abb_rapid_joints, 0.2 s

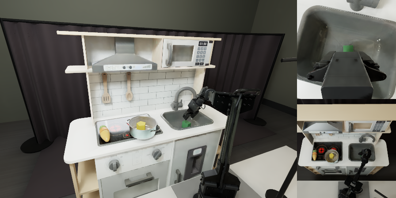R joints -32 8 9 21 57 -51, 338 -156 79, 42 11 -90, 18 -98 -4, 43. Camera -194 329 443, 84 -39 -37, -41 -91 3
MoveAbsJ [-32.0,8.4,8.6,20.9,57.0,-51.4], vmax, fine, tool0;
g_MoveTo 42.8;

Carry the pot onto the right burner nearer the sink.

MoveAbsJ [-24.8,2.1,6.9,13.9,63.9,-40.4], vmax, fine, tool0;
